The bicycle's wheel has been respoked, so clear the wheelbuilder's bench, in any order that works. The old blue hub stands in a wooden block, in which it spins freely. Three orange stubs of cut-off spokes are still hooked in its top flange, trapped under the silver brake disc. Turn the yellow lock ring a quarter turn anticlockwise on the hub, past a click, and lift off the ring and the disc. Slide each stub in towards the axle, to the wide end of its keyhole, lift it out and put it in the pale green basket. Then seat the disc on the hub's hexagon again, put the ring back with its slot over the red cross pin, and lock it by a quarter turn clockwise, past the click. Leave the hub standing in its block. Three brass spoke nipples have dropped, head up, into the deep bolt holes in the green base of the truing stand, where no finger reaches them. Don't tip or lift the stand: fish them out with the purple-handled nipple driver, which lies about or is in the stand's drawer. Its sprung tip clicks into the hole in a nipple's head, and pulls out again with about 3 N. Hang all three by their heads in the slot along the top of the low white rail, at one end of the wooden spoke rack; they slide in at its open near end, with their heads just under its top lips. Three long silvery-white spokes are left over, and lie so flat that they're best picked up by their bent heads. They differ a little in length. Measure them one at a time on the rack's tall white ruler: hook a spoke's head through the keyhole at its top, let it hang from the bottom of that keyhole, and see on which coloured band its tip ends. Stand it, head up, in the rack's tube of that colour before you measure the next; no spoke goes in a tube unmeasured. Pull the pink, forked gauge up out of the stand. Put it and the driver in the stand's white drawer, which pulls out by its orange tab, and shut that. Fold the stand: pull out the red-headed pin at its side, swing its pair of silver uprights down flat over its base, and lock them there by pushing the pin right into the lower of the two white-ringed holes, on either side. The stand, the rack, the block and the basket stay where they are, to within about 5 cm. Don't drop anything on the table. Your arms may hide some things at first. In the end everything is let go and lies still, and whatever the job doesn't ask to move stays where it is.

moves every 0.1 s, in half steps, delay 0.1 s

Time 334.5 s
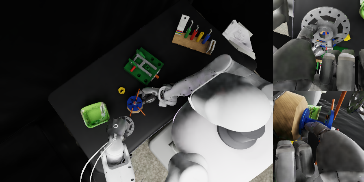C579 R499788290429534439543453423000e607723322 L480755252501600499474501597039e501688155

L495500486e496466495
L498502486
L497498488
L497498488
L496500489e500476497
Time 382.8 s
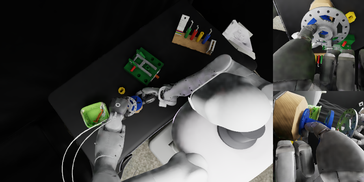C579 R499788290429534439543453423000e607723322 L486759281505600507488494599040e474656200

L555506526484498508490e496494555
L524504508493500502490e500500523
L504502501
hold
hold
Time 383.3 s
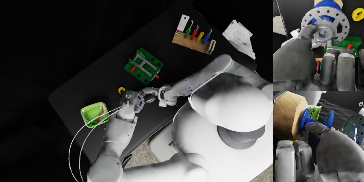C579 R499788290429534439543453423000e607723322 L494760286500600497486503599040e473655211

hold
L500502500
L500506500
L500504500
L500504500
L500506500
L500506500
L500506500
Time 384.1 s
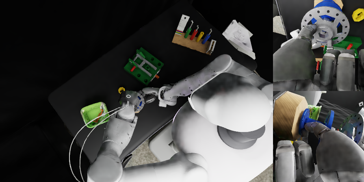C579 R499788290429534439543453423000e607723322 L495761286500600497486503599040e473655211

L500506500
L500506500
L500504500
L500504500
L499506502
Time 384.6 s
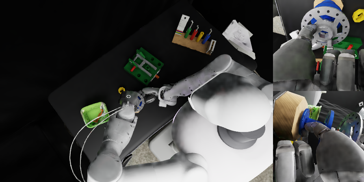C579 R499788290429534439543453423000e607723322 L495762286500600497486503599040e473656212

L499508502
L500506500
L500506500
L500506500
L500506500
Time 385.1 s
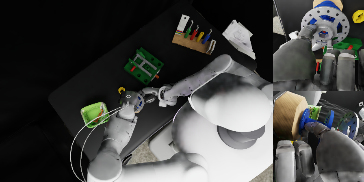C579 R499788290429534439543453423000e607723322 L494764286500600497486503599040e473657213

L500506500
L500506500
L500506500
L500506500
L500506500
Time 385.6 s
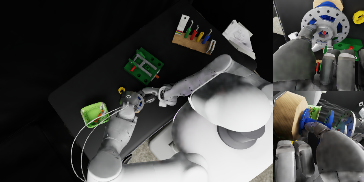C579 R499788290429534439543453423000e607723322 L494766286500600497486503599040e473658214

L500506500
L500506500
L500506500
L500506500
L500506500
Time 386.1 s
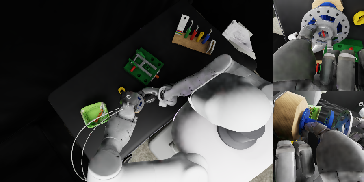C579 R499788290429534439543453423000e607723322 L494767286500600497486503599040e472658215

L500506500
L500506500
L500506500
L501506498
L501506498
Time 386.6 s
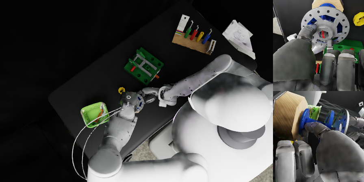C579 R499788290429534439543453423000e607723322 L494769286500600497486503599040e472659216

L500506500
L500508500
L500506500
L500504500
L500506500
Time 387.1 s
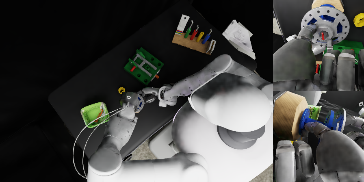C579 R499788290429534439543453423000e607723322 L494770286500600497486503599040e472660217

L500508500
L500506500
hold
hold
hold
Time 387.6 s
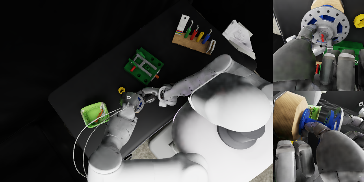C579 R499788290429534439543453423000e607723322 L494771286500600497486503599040e472661218

hold
hold
L500502500502502501514
L500502500502502501512
L500500497500500500510
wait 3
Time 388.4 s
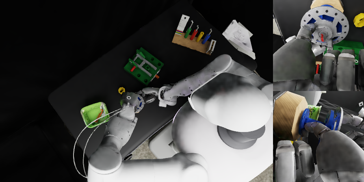C579 R499788290429534439543453423000e607723322 L494771286500600498486502599046e472660216

hold
L500486500
L500470500
L499452504
L499444502
L498466503
L498490503
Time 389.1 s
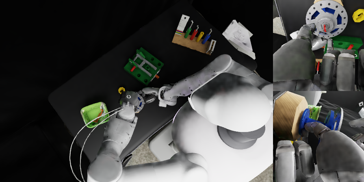C579 R499788290429534439543453423000e607723322 L494762286500600498487502599047e473656212

hold
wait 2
L489504504499504502500e502498511
L460516513492516507500e501496538
L433526522485528514500e505494566
L426524529484536515500e510496580
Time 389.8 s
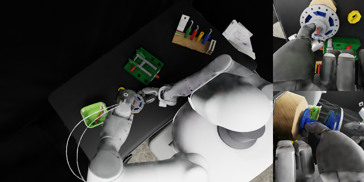C579 R499788290429534439543453423000e607723322 L488764288496600494495506600047e474655217

L438516529485534514500e512500574
L463508522488522509500e510502547
L488504509495508504500e504502521
hold
hold
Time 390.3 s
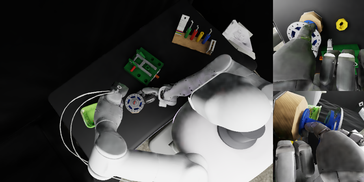C579 R499788290429534439543453423000e607723322 L477767293485598485513517598047e476655230

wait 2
L496502505503502500500e500504503
L488514513504506498500e501512516
L480528523506512499500e502526531
L479540532507518500500e504538541
L480548537508524499500e507550548
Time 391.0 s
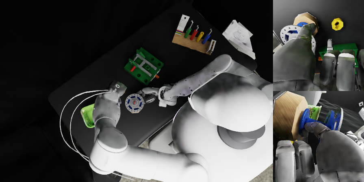C579 R499788290429534439543453423000e607723322 L473770297485598491520512597047e476659235

L484554538511528498500e510558550
L494556538511530498500e513564550
L504556535510532500500e518566546
L510552530510532500500e520564540
L512544524508530499500e519558532
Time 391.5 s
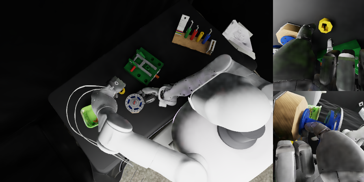C579 R499788290429534439543453423000e607723322 L470784308485599506546502589047e479674247

L515534516506524499500e516544522
L511520508503514500500e509526512
L504508501e503510502
hold
hold
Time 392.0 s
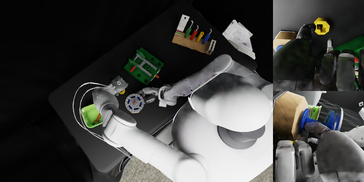C579 R499788290429534439543453423000e607723322 L472790311486598512558498581047e482683251

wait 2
L500504500
L502506501
L503510500
L503516500
L503520500500500500505
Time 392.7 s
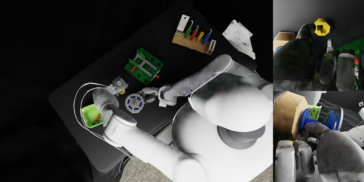C579 R499788290429534439543453423000e607723322 L472792311486598512558498581047e483685251

L506522499501500498505e500524493
L503522500e500526490
L500522497
L501520498
L503516500
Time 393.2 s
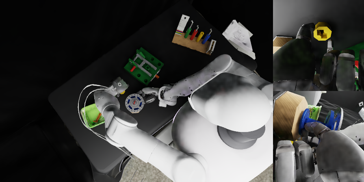C579 R499788290429534439543453423000e607723322 L472797311487598513558498581050e483690251

L503510500500502500460
L501502498500502500460
L501500498500500500463
L500500500500500500463
L500500500500500500463
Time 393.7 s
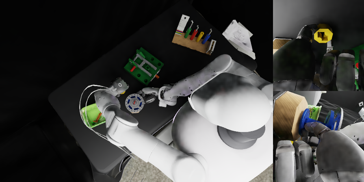C579 R499788290429534439543453423000e607723322 L473799311487598513559498581040e484691251

L500486500
L500470500
L496454502
L496444502
L496466502
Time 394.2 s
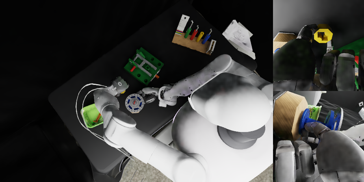C579 R499788290429534439543453423000e607723322 L473790311487598513559497581040e482686250

L496490502e493496490
Le494504491
hold
hold
hold
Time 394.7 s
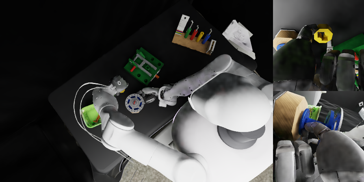C579 R499788290429534439543453423000e607723322 L473789311487598513559497581040e480683248

hold
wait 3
L506498502e500496500
L517490510502494497490e500488503
L531476526508488493490e502476507
L543466532509484492490e503464510
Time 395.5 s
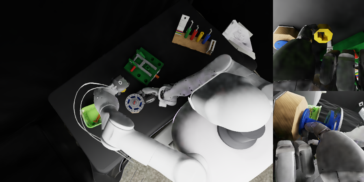C579 R499788290429534439543453423000e607723322 L476787313488598514556495583040e481680249

L553458532508480489490e504456511
L556452529508476486490e507448510
L554450521507470488490e508440509
L550450507503466490490e511434506
L540452493500462493490e515432504
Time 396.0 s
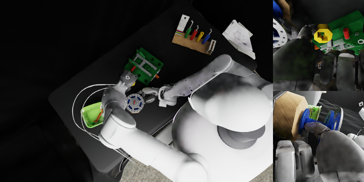C579 R499788290429534439543453423000e607723322 L491776319496598518534484593040e482667251

L531456478498458496490e517430500
L519460462494456498490e520430497
L508464449490456503490e522432494
L502468437488456506490e523434490
L494470428487458508490e524440488
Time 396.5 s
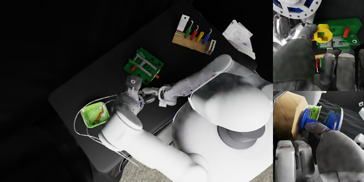C579 R499788290429534439543453423000e607723322 L497766308491599510493490599040e487649250

L489474424488462509490e524446488
L490476427488466509490e521454488
L491480436488472509490e518464489
L492484451491480508490e514474491
L496492472496490505490e506486495
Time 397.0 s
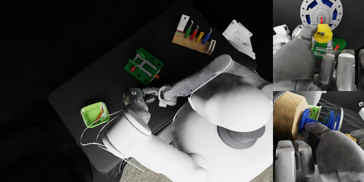C579 R499788290429534439543453423000e607723322 L495759288482598493461500592040e493636247

L496496492e501496498
hold
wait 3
L500502500
L500506500
L500506500
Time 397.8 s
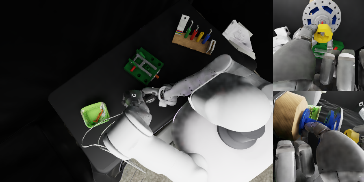C579 R499788290429534439543453423000e607723322 L494759287482598493460499591040e494635247

L500506500e522498527
L501506498e526498532
L501506498
L498506499
L500508500
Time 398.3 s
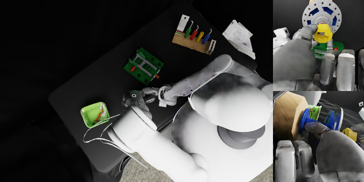C579 R499788290429534439543453423000e607723322 L494761287482598493460499591040e497636251

L501508498e508506516
L501506498e509504514
L500506500
L500506500
L501506498
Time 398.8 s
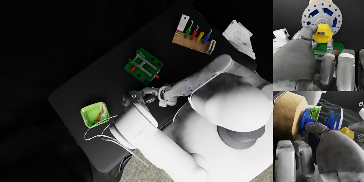C579 R499788290429534439543453423000e607723322 L494762287482598493460499591040e497637253

L500508500
L500508500
L501506498
L500504500
L500504500
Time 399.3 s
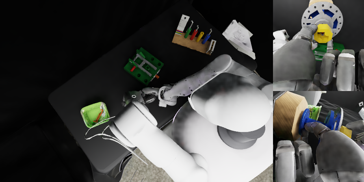C579 R499788290429534439543453423000e607723322 L494764286482598493460499591040e497638254

L500506500
L500508500
L502508501
L502506501
L500506500
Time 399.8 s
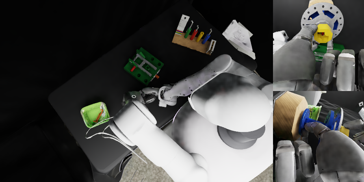C579 R499788290429534439543453423000e607723322 L494765286482598492460499591040e497640255

L500506500
L500506500
L500506500
L500508500
L500506500
